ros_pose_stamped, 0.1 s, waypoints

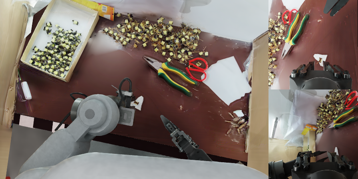R 218 -103 135, 72 62 -33, -10 -38 -92, 50. L 275 -7 50, 27 -30 -91, -95 6 -30, 25. Camera 117 -20 1079, 19 1 -98, 7 -100 0
right_pose: {position: {x: 0.2183, y: -0.1028, z: 0.1351}, orientation: {x: -0.775, y: 0.254, z: -0.299, w: 0.495}}
right_gripper: {position: 0.0496}
left_pose: {position: {x: 0.2749, y: -0.0069, z: 0.0501}, orientation: {x: -0.654, y: 0.727, z: -0.207, w: 0.002}}
left_gripper: {position: 0.0253}

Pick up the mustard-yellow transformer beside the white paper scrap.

right_pose: {position: {x: 0.2053, y: -0.0856, z: 0.1136}, orientation: {x: -0.738, y: 0.305, z: -0.228, w: 0.557}}
right_gripper: {position: 0.0483}
left_pose: {position: {x: 0.2748, y: -0.0069, z: 0.0499}, orientation: {x: -0.653, y: 0.727, z: -0.211, w: -0.001}}
left_gripper: {position: 0.0239}
